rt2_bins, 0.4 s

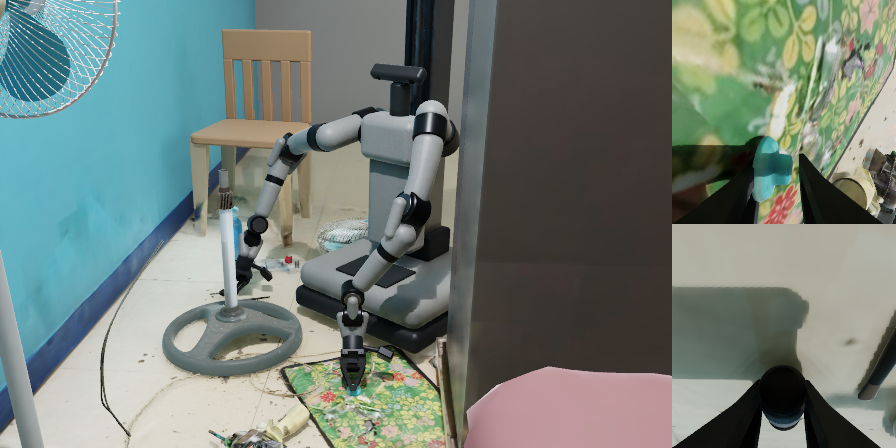R 233 -500 19, 30 -23 -92, 59 81 -1, 25. L 414 189 21, 56 48 -68, 52 43 73, 24. Camera 1560 1132 1021, -71 -62 -34, -66 75 0

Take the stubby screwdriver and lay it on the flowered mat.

0 130 144 149 139 129 132 255 115 101 150 111 143 142 188
